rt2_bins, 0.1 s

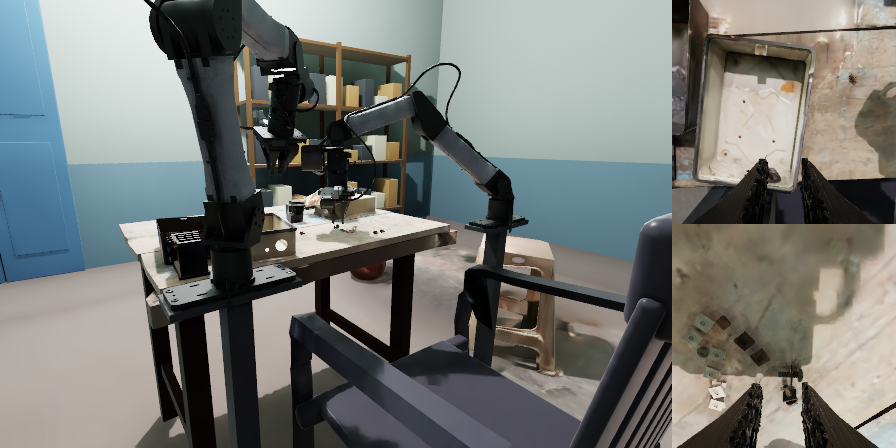R 270 -13 29, 0 -3 -100, 74 67 -2, 26. L 203 215 185, 36 -1 -93, -6 -100 -1, 22. Camera -519 575 245, 78 -58 -23, -59 -81 0

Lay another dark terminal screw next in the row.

0 128 128 127 128 129 128 183 128 128 128 128 128 128 198
